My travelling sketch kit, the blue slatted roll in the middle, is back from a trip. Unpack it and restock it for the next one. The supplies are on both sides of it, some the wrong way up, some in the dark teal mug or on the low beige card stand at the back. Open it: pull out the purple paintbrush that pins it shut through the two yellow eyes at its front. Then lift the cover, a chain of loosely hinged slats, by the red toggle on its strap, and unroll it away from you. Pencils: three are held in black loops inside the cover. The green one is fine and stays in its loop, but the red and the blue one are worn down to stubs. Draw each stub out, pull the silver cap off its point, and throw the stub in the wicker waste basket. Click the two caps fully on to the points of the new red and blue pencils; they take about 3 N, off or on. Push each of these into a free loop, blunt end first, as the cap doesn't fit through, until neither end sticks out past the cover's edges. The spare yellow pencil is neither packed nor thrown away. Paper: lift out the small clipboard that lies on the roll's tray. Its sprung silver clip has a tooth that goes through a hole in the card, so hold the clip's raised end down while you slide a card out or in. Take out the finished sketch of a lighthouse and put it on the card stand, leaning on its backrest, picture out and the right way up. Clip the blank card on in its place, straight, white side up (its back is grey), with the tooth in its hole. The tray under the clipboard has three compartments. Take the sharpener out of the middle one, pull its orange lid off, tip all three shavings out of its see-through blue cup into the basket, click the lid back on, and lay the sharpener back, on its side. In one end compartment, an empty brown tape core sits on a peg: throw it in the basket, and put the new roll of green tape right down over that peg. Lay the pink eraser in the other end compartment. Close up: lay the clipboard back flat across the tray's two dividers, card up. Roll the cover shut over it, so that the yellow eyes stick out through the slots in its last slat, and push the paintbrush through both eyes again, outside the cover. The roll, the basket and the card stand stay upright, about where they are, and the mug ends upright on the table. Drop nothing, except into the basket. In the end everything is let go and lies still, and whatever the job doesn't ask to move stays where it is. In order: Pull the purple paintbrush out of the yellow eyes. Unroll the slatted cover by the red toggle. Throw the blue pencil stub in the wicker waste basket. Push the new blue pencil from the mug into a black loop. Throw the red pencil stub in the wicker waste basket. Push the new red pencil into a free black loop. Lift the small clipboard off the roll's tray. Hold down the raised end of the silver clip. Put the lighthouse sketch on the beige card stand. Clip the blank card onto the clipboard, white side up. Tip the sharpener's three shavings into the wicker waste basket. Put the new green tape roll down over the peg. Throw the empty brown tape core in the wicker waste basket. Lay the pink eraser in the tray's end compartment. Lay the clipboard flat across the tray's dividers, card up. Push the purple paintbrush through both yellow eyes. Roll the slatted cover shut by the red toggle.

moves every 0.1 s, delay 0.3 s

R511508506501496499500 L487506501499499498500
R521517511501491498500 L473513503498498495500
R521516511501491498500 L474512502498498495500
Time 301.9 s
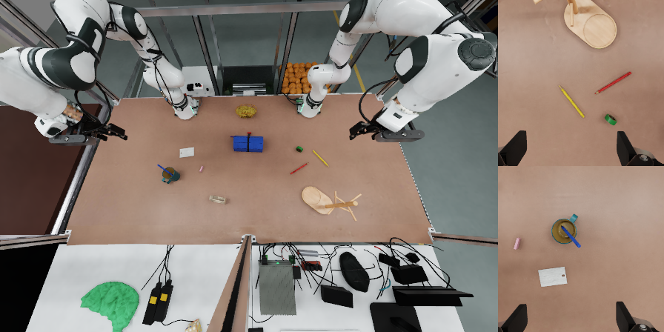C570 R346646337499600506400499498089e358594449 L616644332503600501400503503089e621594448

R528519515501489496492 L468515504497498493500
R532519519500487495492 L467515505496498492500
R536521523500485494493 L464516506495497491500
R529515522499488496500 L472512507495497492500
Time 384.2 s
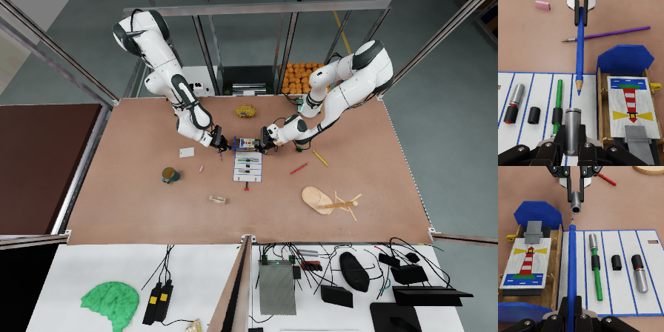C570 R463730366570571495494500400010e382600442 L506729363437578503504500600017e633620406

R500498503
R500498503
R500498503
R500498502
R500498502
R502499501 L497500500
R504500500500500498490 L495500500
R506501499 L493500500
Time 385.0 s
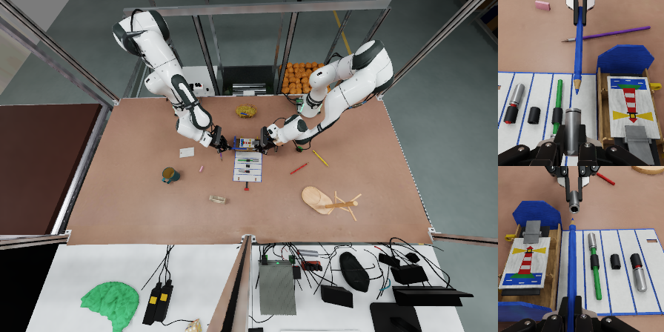C570 R462730366570571495493500400010e382600442 L506729363437578503504500600017e633620406

R507502498500500497490 L491501500
R506503497 L491501500
R505503497 L492501499
R503504496 L494502499
R503504496498498500490 L496503498
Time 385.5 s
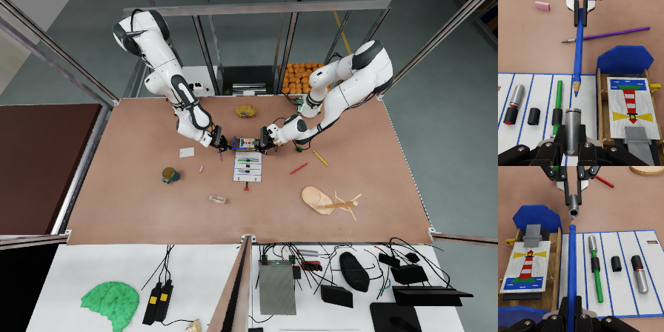C570 R464730366572569495492502400010e382600442 L505729363437578503504500600017e633620406

R503504496498498500490 L497503498
R503504496498498500490 L497503498
R502505497 L497503499
R502504497 L497502499
R501503498 L498501500
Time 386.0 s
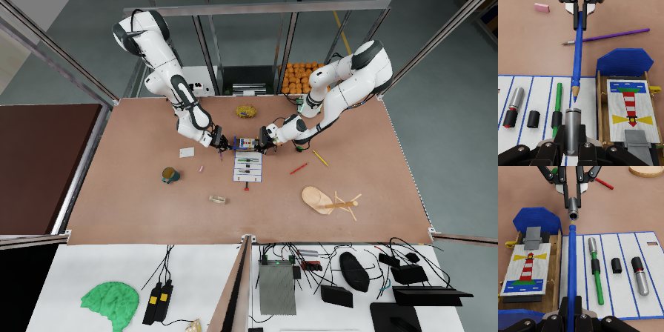C570 R464730366572569495492501400010e382600442 L504729363437578503504500600017e632620406

hold
hold
hold
R499498500
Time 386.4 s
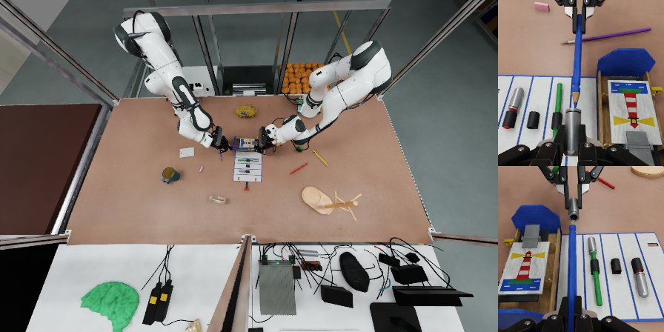C570 R465731365572569495493500400010e383600441 L503730363437578503504500600017e631620405

R498498500
R498498500
R498498500
R499498501
R499498502
R500498502
